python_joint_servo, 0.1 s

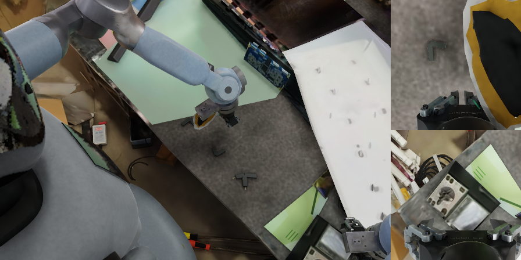R joints -2 29 -49 77 -26 32 -63, 459 -420 141, 0 0 -100, 62 78 0, 103. L joints -7 -68 76 -70 52 -31 44, 519 79 48, 17 -3 -98, 19 98 0, 11. Camera 105 -222 1100, 27 31 -91, 76 -65 0
right.servo_j([-0.039, 0.501, -0.847, 1.347, -0.450, 0.563, -1.107])
right.gripper.move(0.103)
left.servo_j([-0.121, -1.180, 1.330, -1.222, 0.911, -0.535, 0.769])
left.gripper.move(0.011)

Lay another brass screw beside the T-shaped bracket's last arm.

left.servo_j([-0.107, -1.168, 1.326, -1.137, 0.927, -0.526, 0.716])
left.gripper.move(0.010)
